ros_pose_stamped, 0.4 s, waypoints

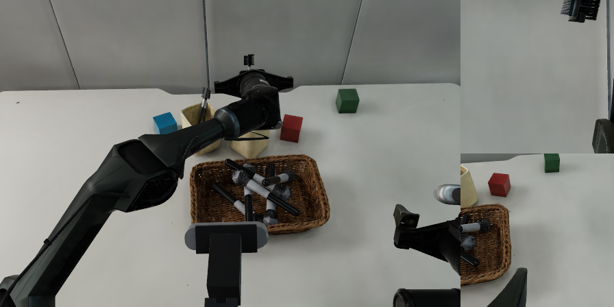R 108 -320 288, 86 -4 -51, -8 -100 -5, 101. L 527 -65 224, 91 4 -40, -5 100 -1, 4. Camera -240 -1 834, 66 -2 -75, -3 -100 0
right_pose: {position: {x: 0.1083, y: -0.3197, z: 0.2881}, orientation: {x: -0.866, y: 0.045, z: -0.497, w: 0.002}}
right_gripper: {position: 0.1009}
left_pose: {position: {x: 0.5269, y: -0.0651, z: 0.2245}, orientation: {x: -0.026, y: 0.838, z: 0.009, w: 0.546}}
left_gripper: {position: 0.0043}

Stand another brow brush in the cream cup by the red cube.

right_pose: {position: {x: 0.1084, y: -0.3200, z: 0.2883}, orientation: {x: -0.866, y: 0.045, z: -0.498, w: 0.001}}
left_pose: {position: {x: 0.5269, y: -0.0712, z: 0.1700}, orientation: {x: -0.018, y: 0.838, z: 0.010, w: 0.545}}
left_gripper: {position: 0.0000}
